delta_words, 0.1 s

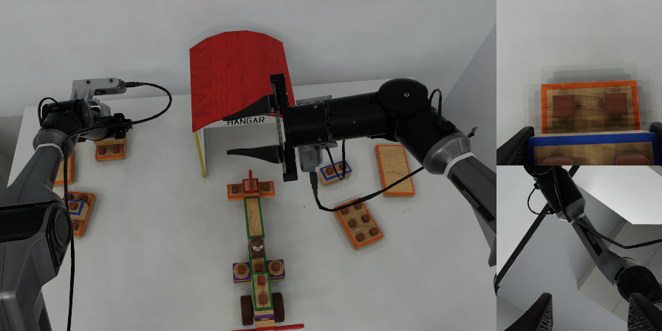R -17 447 313, -98 21 -2, 14 56 -82, 44. L -322 726 519, -6 87 49, 99 1 10, 63. Camera 772, 0 86 51, 100 0 0

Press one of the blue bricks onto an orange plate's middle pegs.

R right 0 open 1 L right 3 down 30 near 16 tipnear 5 tipright 1 close 40
